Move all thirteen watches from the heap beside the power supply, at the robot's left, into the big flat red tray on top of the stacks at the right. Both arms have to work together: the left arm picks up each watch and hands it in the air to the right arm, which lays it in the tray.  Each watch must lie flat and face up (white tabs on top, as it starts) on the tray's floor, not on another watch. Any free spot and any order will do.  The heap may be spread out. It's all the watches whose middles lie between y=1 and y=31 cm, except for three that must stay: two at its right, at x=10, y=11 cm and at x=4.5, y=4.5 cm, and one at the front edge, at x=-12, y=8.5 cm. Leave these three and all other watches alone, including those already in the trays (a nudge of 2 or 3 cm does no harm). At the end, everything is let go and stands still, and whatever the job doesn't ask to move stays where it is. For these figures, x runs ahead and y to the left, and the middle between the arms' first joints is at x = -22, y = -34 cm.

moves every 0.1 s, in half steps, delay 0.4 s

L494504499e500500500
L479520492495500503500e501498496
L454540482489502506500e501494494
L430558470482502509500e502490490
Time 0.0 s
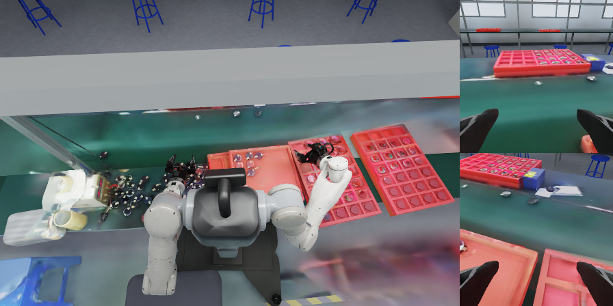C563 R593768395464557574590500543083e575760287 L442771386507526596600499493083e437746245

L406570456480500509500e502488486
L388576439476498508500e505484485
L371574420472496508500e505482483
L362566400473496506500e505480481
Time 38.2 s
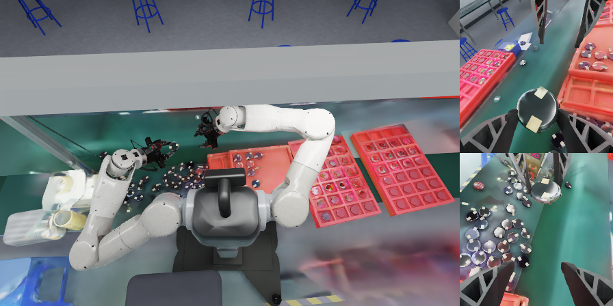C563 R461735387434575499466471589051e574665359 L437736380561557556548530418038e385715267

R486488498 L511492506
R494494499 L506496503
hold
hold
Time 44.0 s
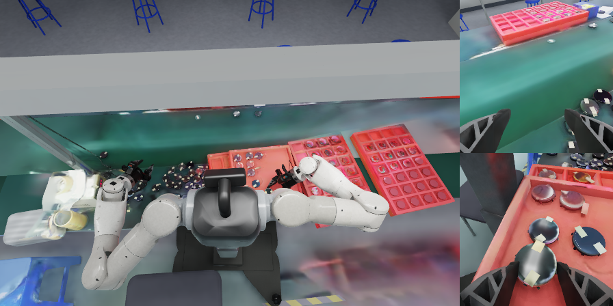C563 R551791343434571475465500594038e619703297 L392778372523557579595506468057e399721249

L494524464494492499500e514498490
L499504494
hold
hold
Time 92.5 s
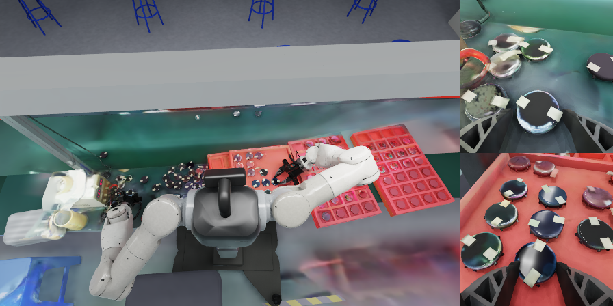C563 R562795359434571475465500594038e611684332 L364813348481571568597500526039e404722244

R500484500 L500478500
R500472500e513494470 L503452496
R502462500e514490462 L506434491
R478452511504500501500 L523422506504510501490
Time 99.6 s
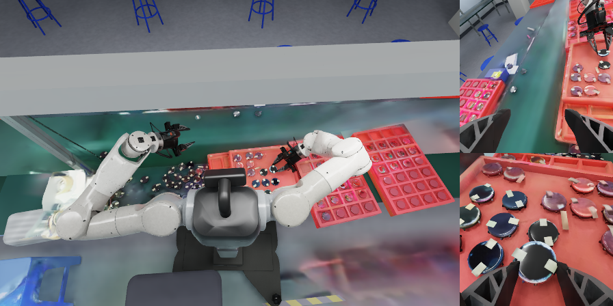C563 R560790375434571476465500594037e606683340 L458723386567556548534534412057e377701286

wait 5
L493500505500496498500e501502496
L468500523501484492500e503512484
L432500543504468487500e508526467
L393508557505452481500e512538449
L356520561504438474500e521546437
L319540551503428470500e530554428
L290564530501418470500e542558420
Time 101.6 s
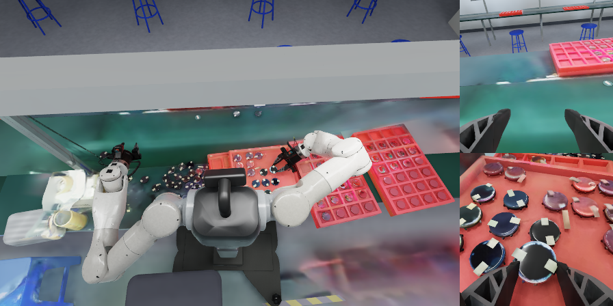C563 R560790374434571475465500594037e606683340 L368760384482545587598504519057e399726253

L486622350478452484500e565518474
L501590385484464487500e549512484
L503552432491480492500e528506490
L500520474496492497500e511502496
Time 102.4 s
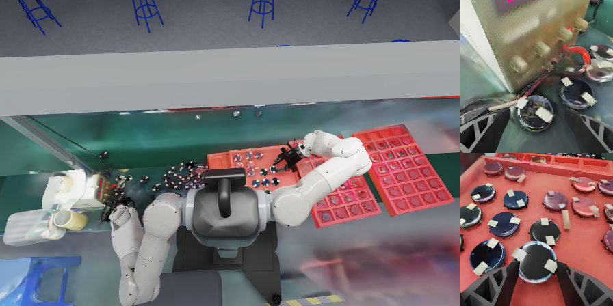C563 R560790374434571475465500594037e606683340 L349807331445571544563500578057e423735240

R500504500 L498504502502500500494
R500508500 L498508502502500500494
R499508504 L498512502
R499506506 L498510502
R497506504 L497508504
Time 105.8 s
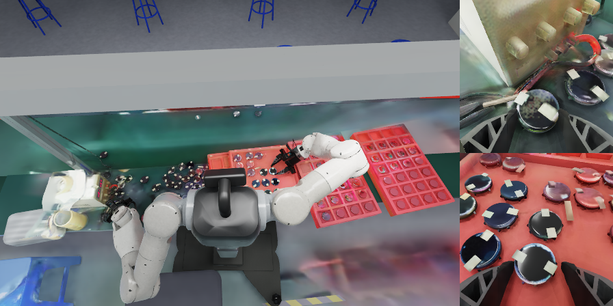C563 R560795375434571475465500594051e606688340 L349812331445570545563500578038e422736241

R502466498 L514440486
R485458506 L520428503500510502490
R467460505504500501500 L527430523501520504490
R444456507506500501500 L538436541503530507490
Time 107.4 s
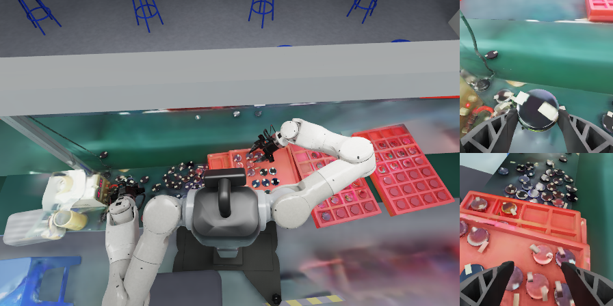C563 R527766381434573484466490594051e606675336 L379774351478561576597507523038e420714231

R425452512508498499500 L561446538505538509490e479522519
R425452512508498501500 L560442540505538509490
R425452512508498501500 L561444538505538509490
R425452510508498499500 L563444537505538507490e456512531
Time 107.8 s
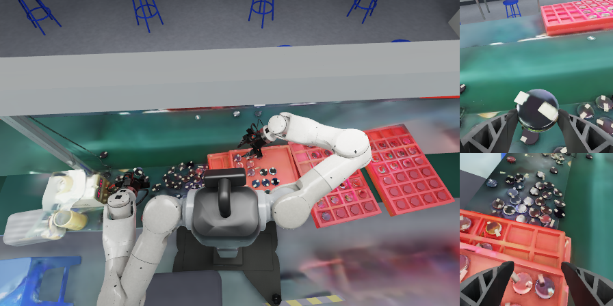C563 R512757384434574488466485593051e600670341 L392763359497558581599511496038e417714233

R425450512508500499500 L563444535505538507490e455518539
R425450512508500501500 L561444534505536507490
R425452512508498501500 L562446532505536507490
R423452510508498499500 L560446530505538509490
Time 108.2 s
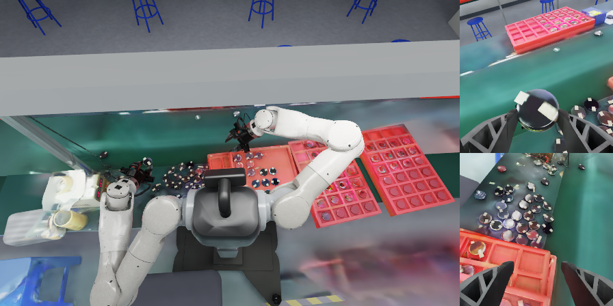C563 R495746386434575492466480592051e591663346 L406750368519556580592517466038e408716239

R424450508508500499500 L560446530505538509490
R424450506510500502500 L562444531505536507490e445498572
R424452504510500502500 L562446531505536507490e448498579
R423452499508500501500 L562446529505538507490
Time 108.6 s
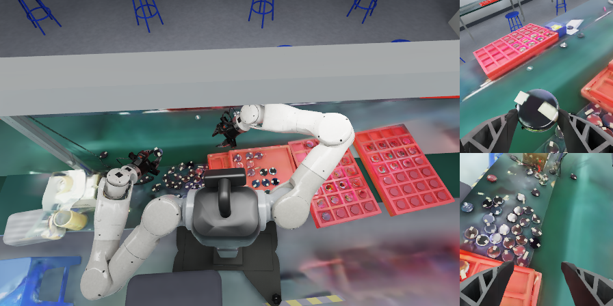C563 R481738388434575495466476591051e583658350 L419740374536555575581522445038e398717247

R423450497508498501500 L562446527505538507490
R432456495508498499500 L553452523505536507490
R440460492508500499500 L545458520505536507490
R455470492 L532470515503524505490
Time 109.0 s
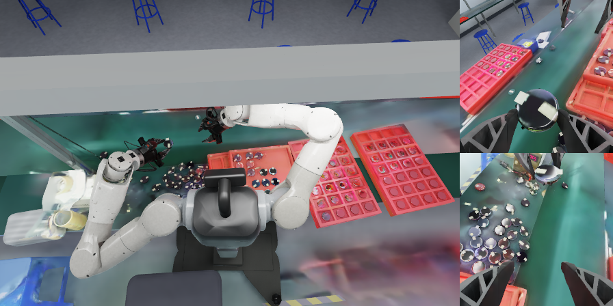C563 R466728389434575499466471590051e573654352 L432729380553555564561528426038e387714263

R466476494 L524478512502514502490e490486539
R480486497 L515486507502506500490e496498524
R487490496 L509492506
R492496499 L504498503
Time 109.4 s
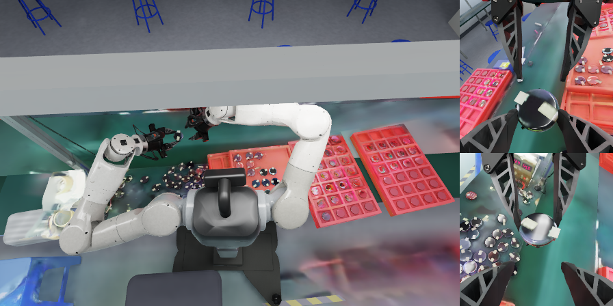C563 R454720387434575503466467588051e564650353 L444720384565556551538533414038e379706278

R496496499
hold
hold
R498500498502500500460
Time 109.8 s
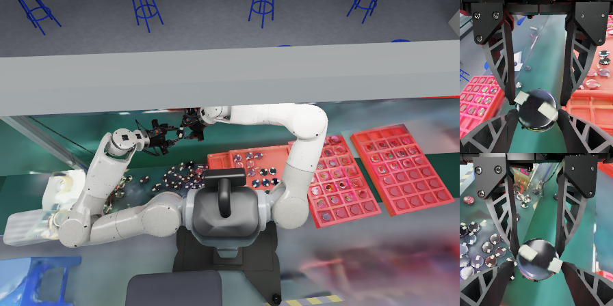C563 R450717387434575503466466588051e561649353 L447717385567556548534534413038e378705283

R498500498502500500460
R498500498500500500462
R498500500500500500463
R498500500500500500463
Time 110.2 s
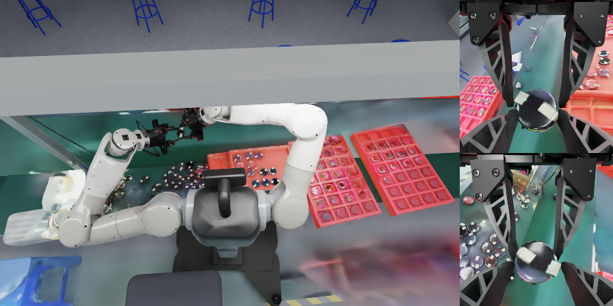C563 R450717387434575504466466588038e561649353 L447717385567556548534534413038e378705283

R498500500500500500463
L500500500500500500520
L500498500500500500520
L500498500500500500518
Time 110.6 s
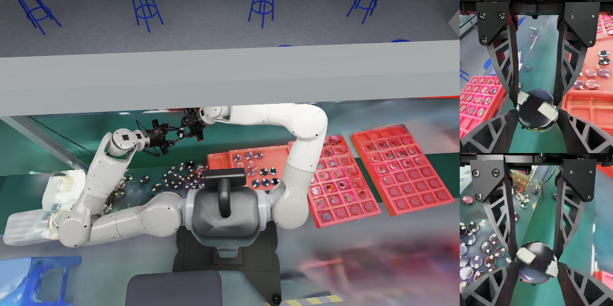C563 R450717387434575504466466588037e561648353 L447717385567556548534534413038e378705283

hold
hold
hold
R507502509500500502490e506504503
R521506532495500507490e519516509
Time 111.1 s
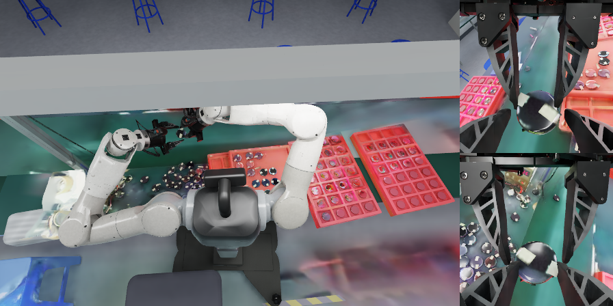C563 R449717386434575504466466588037e561649353 L447717385567556548534534413057e378705283

R548520563490504511490e536532516
R580540590488506512490e551548521
R615564602486506514490e563562521
R651596604484508512490e574574516
R686630588483506505490e578582509
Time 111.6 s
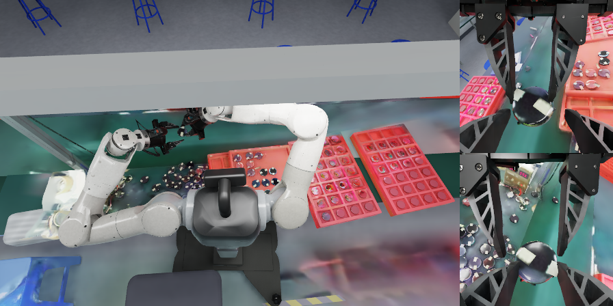C563 R452718390431573502466466588037e563651354 L447717385567556548534534413057e378705283

R714660556482504501490e579586499
R734680517481504495490e579586487
R744690472479502490490e575582478
R734678431478498488490e566576470
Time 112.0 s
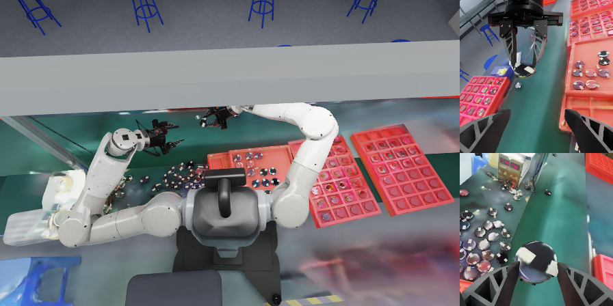C563 R477732409425566497471471591037e576663357 L447717385567556548534534413057e378705283

R717660404476496486490e556566467
R681626396478494486490e546552467
R639592407484496489490e533538473
R581552440489498494490e519520483
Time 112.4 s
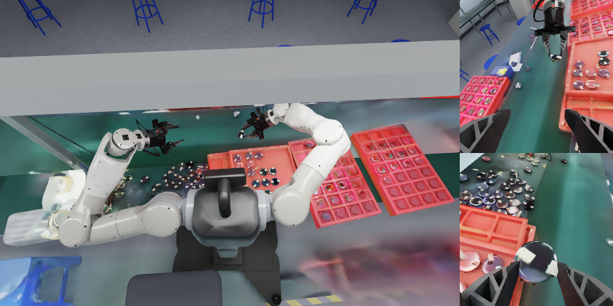C563 R529771408428568486469486594037e592681354 L447717385567556548534534413057e378705283

R533520473494498497490e507510493
R507504493
hold
hold
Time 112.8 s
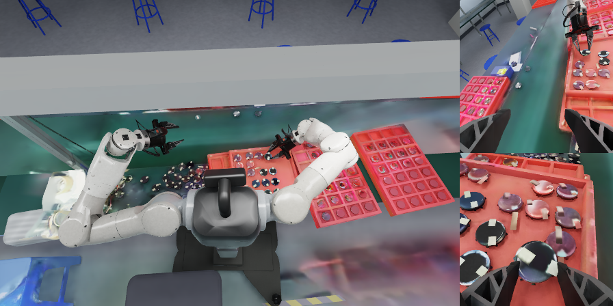C563 R558790390434571476465499594037e600689349 L447717385567556548534534413057e378705283

hold
L491500505500496500500e500502498
L468500521503484494500e504514487
L433500540508468487500e511530469
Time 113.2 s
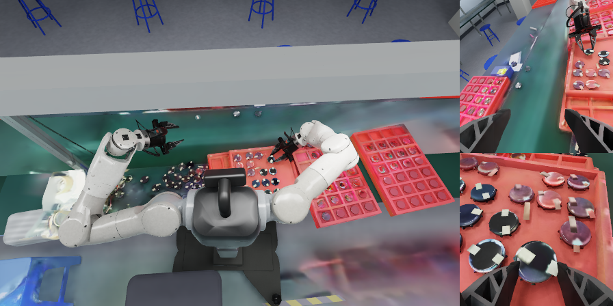C563 R559791389434571475465500594037e600690348 L447717385567556548534534413057e378705282

L394508549509454483500e517544456
L360516552508440479500e527556448
L328530545508428475500e536566441
L303552526508420475500e549574437
L289580500504416474500e561580439
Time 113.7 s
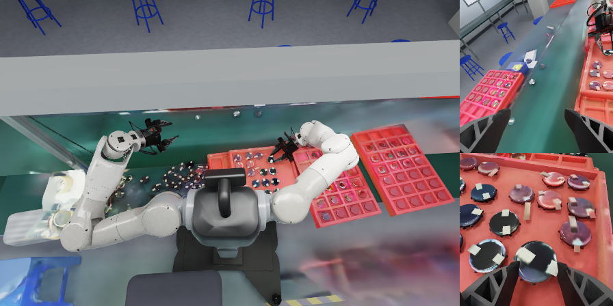C563 R559791389434571475465500594037e600690348 L437717391561551561550535421057e380709278

L289608467499414471500e572582443
L300638434493414470500e583580449
L325664406488414472500e592578457
L361682384484420473500e599572466
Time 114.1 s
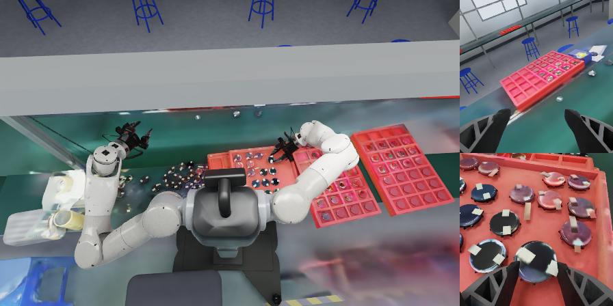C563 R559791389434571475465500593037e600690348 L399725399527538588588527461057e388723266

L406690371480428472500e602564474
L445686367478434474500e600554484
L482674375478444476500e595544491
L510652390477456478500e584534498
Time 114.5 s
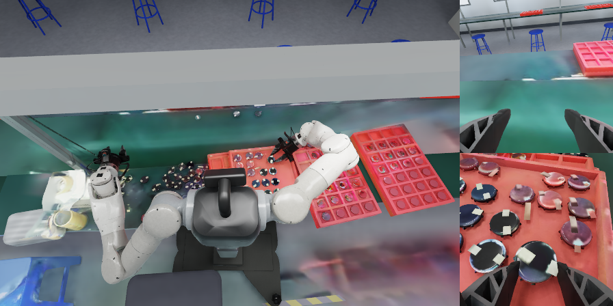C563 R559791389434571475465500593037e600690348 L356759380472545585596507528057e408740256

L525624411481466483500e569526501
L527588436486474488500e552518503
L522552463491486490500e530510503
L510520487497496495500e512504502
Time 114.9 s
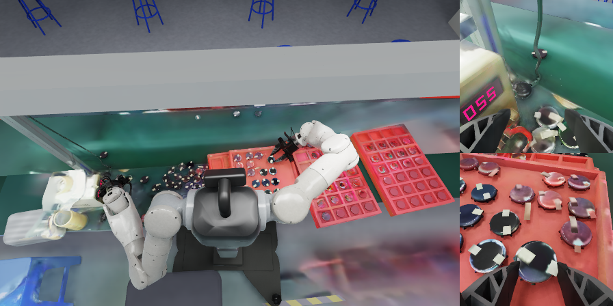C563 R559791389434571475465500593037e600690348 L349795354450564559576500565057e426750253

L502506498
hold
hold
hold
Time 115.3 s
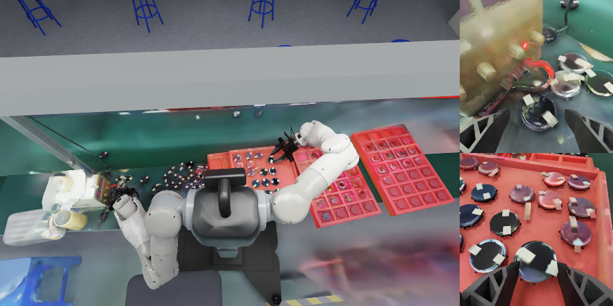C563 R559791389434571475465500593037e600690348 L352807345448571548568500573057e434753253

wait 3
R500504500 L502506500500500500494
R500508500 L500508502500500500494
R502510502 L498510502
R499508504 L497508504
R499508504 L497506504
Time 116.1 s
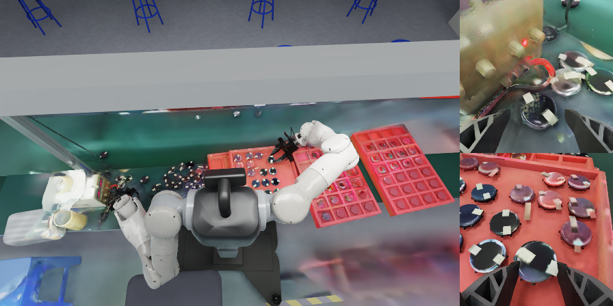C563 R559791389434571475464500593037e600690348 L353807345448571548568500573056e435753254

R499508504 L497506506
R499508504 L497506504
R499506504e505512495 L497506504e488494496
R499506504e505514495 L497506504e486494498
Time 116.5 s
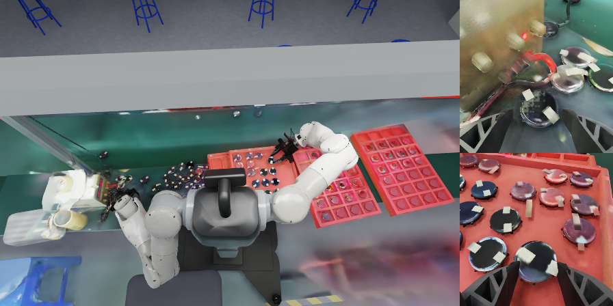C563 R559792389434571475464500593037e600691348 L352809345448571548568500573052e435753254

R499506504 L496508499
R502508502 L498510502
R501508504 L495508503
R499506504 L497504504
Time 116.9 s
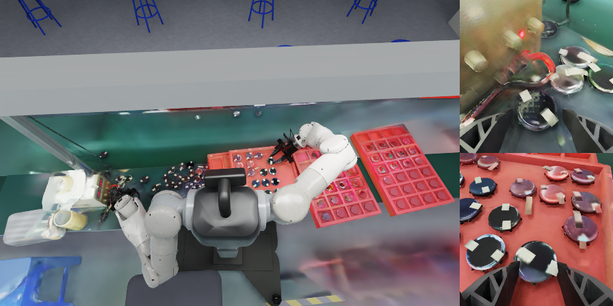C563 R559794389434571475464500593037e600693348 L352811346448571548568500573052e433753254

R497504504
R497502504
hold
R499500504
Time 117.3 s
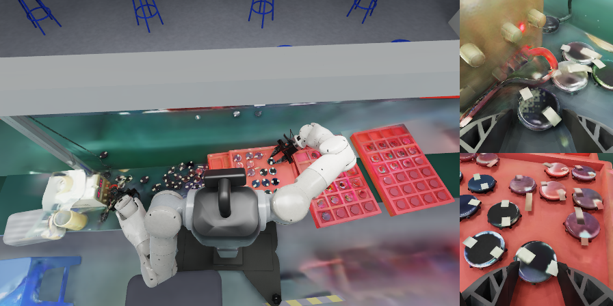C563 R559795389434571475464500593037e600694348 L352813346448571548568500573052e432753255

R499500504
hold
hold
hold
hold
